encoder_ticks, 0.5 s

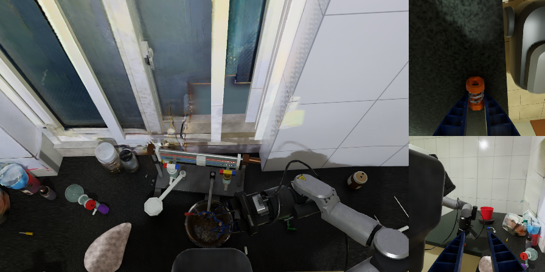R joints -57 -79 67 -109 -8 -66 -32, 242 -35 400, -30 94 15, 95 29 6, 30. L joints 55 44 29 -117 56 78 118, -28 501 13, -15 2 -99, -14 -99 0, 19. Camera 45 -24 1316, 45 1 -89, -1 -100 -2
1395,1144,2811,806,1954,1296,1688,30,2678,2543,2381,721,2688,2934,3388,19

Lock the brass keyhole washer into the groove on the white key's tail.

1395,1144,2811,806,1954,1296,1688,30,2734,2555,2459,656,2745,2974,3380,0
